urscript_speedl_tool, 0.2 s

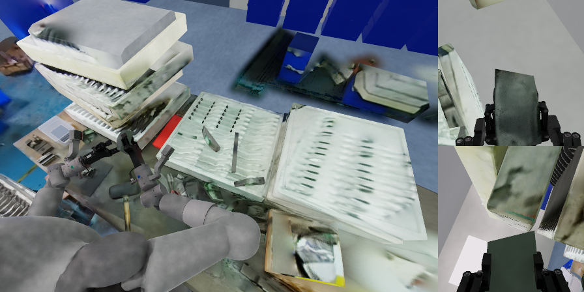R -361 600 410, -49 -24 84, 12 93 34, 40. L -421 617 390, 88 -27 40, -12 -93 -35, 64. Camera 888, 1 85 53, 100 -1 0

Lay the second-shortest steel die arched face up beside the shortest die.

speedl(in_tool([0.000, 0.000, 0.000, 0.00, 0.00, 0.00]), a=5) # right
rq_move(255) # right
speedl(in_tool([0.004, -0.002, 0.054, 0.01, 0.01, 0.00]), a=5) # left
rq_move(22) # left
